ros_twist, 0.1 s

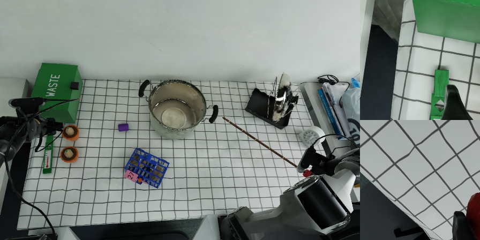R 132 -595 135, 6 -15 -99, 75 -64 14, 30. L 360 315 115, 44 9 -89, 11 -99 -4, 40. Camera -1 12 864, 44 -19 -88, -10 -98 16

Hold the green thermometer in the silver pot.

right_twist: {linear: {x: 0.000, y: 0.000, z: 0.000}, angular: {x: 0.00, y: 0.00, z: 0.00}}
right_gripper: {position: 0.000}
left_twist: {linear: {x: -0.032, y: 0.023, z: -0.064}, angular: {x: -0.07, y: 0.13, z: -0.02}}
left_gripper: {position: 0.040}
